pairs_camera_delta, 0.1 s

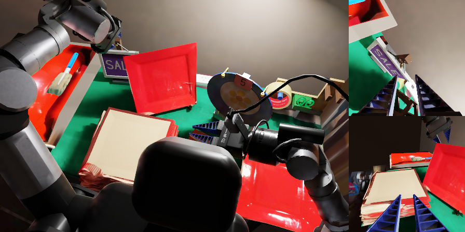R 55 42 746, -91 -20 35, 37 -77 52, 25. L -202 -260 909, 4 -12 99, 57 -81 -12, 36. Camera 843, 0 -56 -83

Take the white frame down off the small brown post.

R: position x=+0 y=+0 z=+0 grip=-1 | L: position x=-17 y=+0 z=+8 rotation rx=-2.9 ry=-3.8 rz=-8.3 grip=+1
